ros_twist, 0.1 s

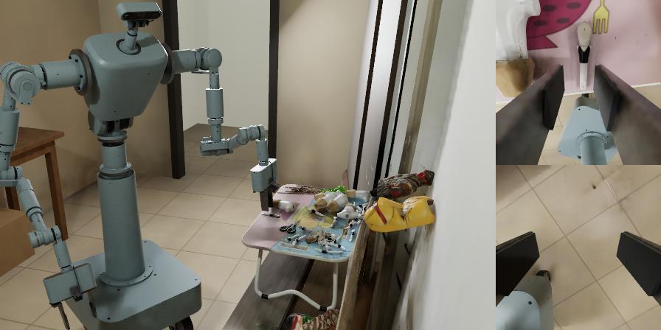R 443 -396 -203, 35 1 -94, -1 -100 -2, 88. L 570 345 41, 9 5 -100, 36 -93 -1, 31. Base. Camera 1851 -857 855, -71 61 -34, 65 76 0

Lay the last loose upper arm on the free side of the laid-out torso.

right_twist: {linear: {x: 0.000, y: 0.000, z: 0.000}, angular: {x: 0.00, y: 0.00, z: 0.00}}
right_gripper: {position: 0.088}
left_twist: {linear: {x: 0.067, y: 0.070, z: 0.149}, angular: {x: -0.03, y: 0.00, z: 0.00}}
left_gripper: {position: 0.031}
cmd_vel: {linear: {x: 0.000, y: 0.000}, angular: {z: 0.00}}
